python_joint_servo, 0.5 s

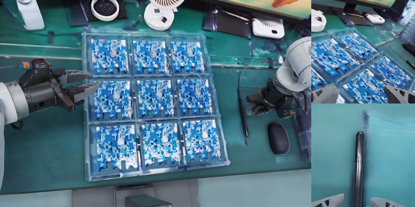R joints -5 -21 -16 -103 -10 -57 74, 312 -307 65, -25 0 -97, 0 100 0, 25. L joints 105 -50 -108 -106 -36 42 -65, 371 203 167, 41 -85 -33, -72 -53 45, 39. Camera 137 183 722, 29 -23 -93, -7 -97 22
right.servo_j([-0.079, -0.369, -0.286, -1.805, -0.176, -0.999, 1.287])
right.gripper.move(0.025)
left.servo_j([1.825, -0.875, -1.880, -1.857, -0.624, 0.728, -1.132])
left.gripper.move(0.039)

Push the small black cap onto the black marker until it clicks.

right.servo_j([0.010, -0.384, -0.295, -1.783, -0.057, -1.020, 1.381])
right.gripper.move(0.026)
left.gripper.move(0.040)
